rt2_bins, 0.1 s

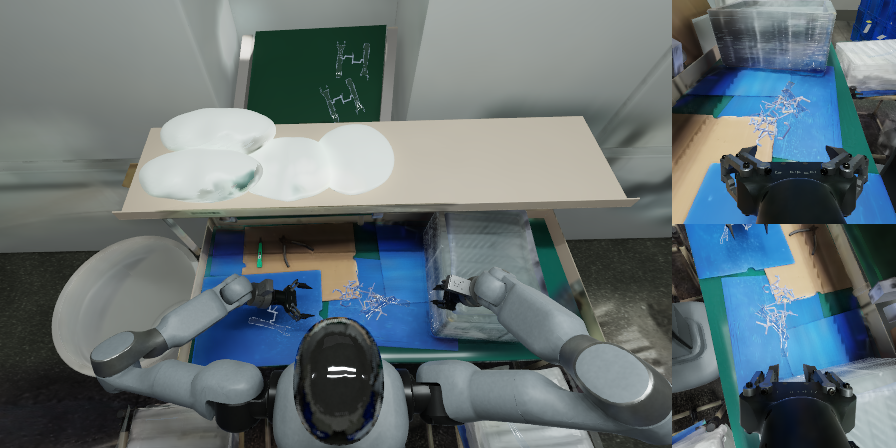R 305 -299 281, 30 27 -92, 93 -29 22, 36. L 344 93 128, 9 -79 -61, -99 -11 0, 101. Camera -85 -7 1368, 52 1 -85, -1 -100 -2

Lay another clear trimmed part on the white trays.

0 139 136 109 116 139 129 166 128 128 128 128 128 128 0
